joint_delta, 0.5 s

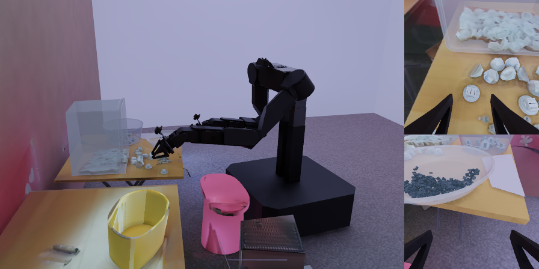R joints 5 4 -2 -106 -5 -1 33, 439 -231 1, 93 -2 -37, -2 -100 0, 99. L joints 50 -3 -24 48 19 7 -39, 724 117 64, 82 -12 -55, -15 -99 -1, 49. Camera 1066 1754 772, -32 -88 -34, -94 34 0

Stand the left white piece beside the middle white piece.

R500500500500500500500499 L530520502389502484560501
